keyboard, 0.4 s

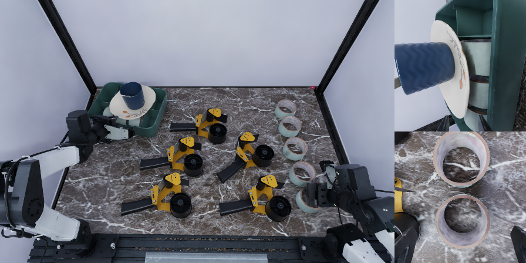R 389 749 280, -2 84 54, 100 1 3, 94. L -337 726 557, 28 47 84, -12 88 -45, 30. Camera 860, -2 82 57, 100 2 0

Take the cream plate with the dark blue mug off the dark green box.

-
